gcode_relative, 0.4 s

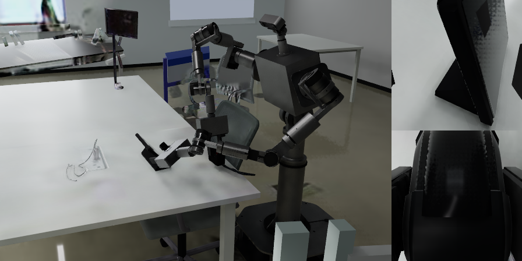R 299 10 76, -3 23 -97, -99 -13 0, 44. L 568 11 100, 27 -89 -38, -84 -41 36, 72. Camera 1007 1673 840, -32 -88 -34, -94 34 0

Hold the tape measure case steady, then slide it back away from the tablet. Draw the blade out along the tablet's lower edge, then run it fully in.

T1 G91 G1 X0.0 Y0.0 Z0.0 A0.0 B0.0 C0.0 S35.8
T2 G91 G1 X-78.7 Y59.9 Z2.0 A16.1 B-10.4 C-20.2 S72.0
